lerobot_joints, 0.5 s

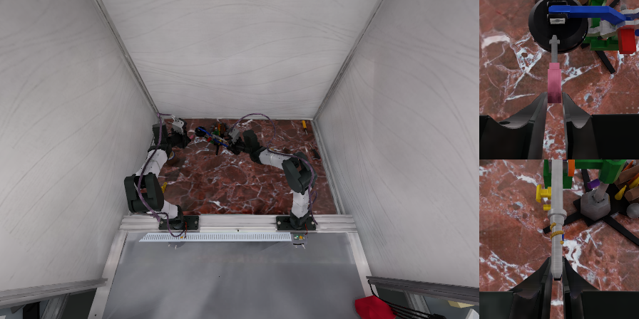R joints 36 110 69 19 -21 -11, 404 56 130, 48 80 -36, 86 -50 5, 8. L joints 8 85 58 -5 34 19, 420 282 182, 78 -45 -44, -50 -86 0, 13. Camera -178 4 964, 51 -1 -86, 0 -100 1
{"right_j1.pos": 35.6, "right_j2.pos": 110.1, "right_j3.pos": 68.6, "right_j4.pos": 18.5, "right_j5.pos": -21.1, "right_j6.pos": -11.4, "right_grip.pos": 9, "left_j1.pos": 7.6, "left_j2.pos": 85.2, "left_j3.pos": 57.9, "left_j4.pos": -4.7, "left_j5.pos": 34.2, "left_j6.pos": 18.7, "left_grip.pos": 14}

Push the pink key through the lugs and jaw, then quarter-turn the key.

{"right_j1.pos": 36.3, "right_j2.pos": 109.8, "right_j3.pos": 70.5, "right_j4.pos": 14.7, "right_j5.pos": -19.8, "right_j6.pos": -11.5, "right_grip.pos": 0, "left_j1.pos": 7.6, "left_j2.pos": 85.2, "left_j3.pos": 57.9, "left_j4.pos": -4.7, "left_j5.pos": 34.2, "left_j6.pos": 18.7, "left_grip.pos": 0}
